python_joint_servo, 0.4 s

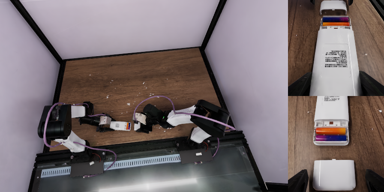R joints 56 87 26 13 -18 -19, 143 2 23, 9 70 -71, 99 -15 -1, 71. L joints -3 96 30 -35 56 104, 162 160 14, -14 -82 -56, -98 17 0, 53. Camera -145 -25 921, 48 -3 -88, -11 -99 -2
right.servo_j([0.980, 1.525, 0.457, 0.223, -0.318, -0.325])
right.gripper.move(0.071)
left.servo_j([-0.047, 1.683, 0.519, -0.612, 0.984, 1.814])
left.gripper.move(0.053)

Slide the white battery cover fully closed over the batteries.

right.servo_j([1.003, 1.555, 0.458, 0.254, -0.291, -0.307])
right.gripper.move(0.070)
left.servo_j([-0.048, 1.685, 0.520, -0.597, 0.961, 1.801])
left.gripper.move(0.012)
